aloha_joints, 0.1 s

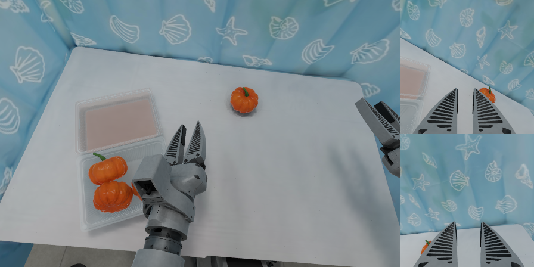R joints -129 -4 18 -155 33 -18 -1, 424 -303 203, 98 -1 -18, -6 -97 -25, 54. L joints 108 54 17 -144 -60 -6 33, 449 107 126, 91 -29 -30, -12 -87 48, 34. Camera 236 147 560, 41 -13 -90, -14 -99 7
[1.890, 0.941, 0.292, -2.519, -1.046, -0.107, 0.576, 0.28, -2.247, -0.074, 0.320, -2.707, 0.569, -0.316, -0.022, 0.45]

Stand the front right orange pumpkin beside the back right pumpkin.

[2.036, 0.964, 0.249, -2.569, -0.984, -0.170, 0.638, 0.28, -2.247, -0.074, 0.320, -2.707, 0.569, -0.316, -0.022, 0.45]
